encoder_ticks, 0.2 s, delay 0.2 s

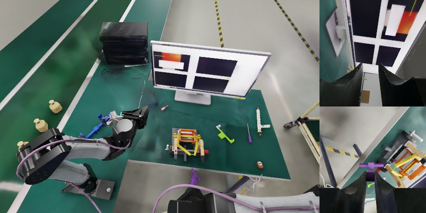R joints 99 112 97 -58 23 -42, 26 -2 150, 35 31 -88, 60 65 47, 12. L joints -41 77 21 49 -39 -99, 333 231 201, 100 -4 -9, 9 9 99, 24. Camera -141 80 869, 60 11 -79, 18 -98 0
3170,3324,3149,1387,2309,1574,12,1578,2921,2285,2609,1604,917,24

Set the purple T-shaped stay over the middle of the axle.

3182,3388,3176,1315,2337,1367,0,1578,2921,2285,2609,1604,917,24
